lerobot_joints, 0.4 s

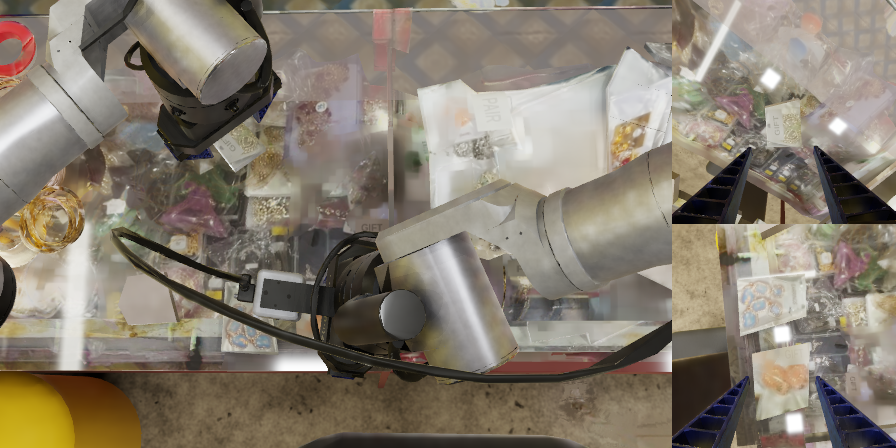R joints -108 -38 109 -119 -68 33 -57, 267 49 26, 5 42 -91, 99 -11 1, 67. L joints -77 43 -61 -74 75 88 4, 459 150 53, 7 5 -100, 62 -79 0, 63. Camera 154 4 893, 24 4 -97, 0 -100 -4
{"right_j1.pos": -108.2, "right_j2.pos": -37.8, "right_j3.pos": 109.5, "right_j4.pos": -118.8, "right_j5.pos": -68.4, "right_j6.pos": 33.2, "right_j7.pos": -57.4, "right_grip.pos": 65, "left_j1.pos": -76.9, "left_j2.pos": 43.1, "left_j3.pos": -60.5, "left_j4.pos": -73.7, "left_j5.pos": 75.1, "left_j6.pos": 88.2, "left_j7.pos": 4.3, "left_grip.pos": 61}

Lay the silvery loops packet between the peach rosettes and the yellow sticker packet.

{"right_j1.pos": -104.8, "right_j2.pos": -40.1, "right_j3.pos": 104.3, "right_j4.pos": -119.9, "right_j5.pos": -70.2, "right_j6.pos": 38.1, "right_j7.pos": -61.3, "right_grip.pos": 65, "left_j1.pos": -76.9, "left_j2.pos": 43.2, "left_j3.pos": -60.6, "left_j4.pos": -73.7, "left_j5.pos": 75.1, "left_j6.pos": 88.0, "left_j7.pos": 4.1, "left_grip.pos": 60}
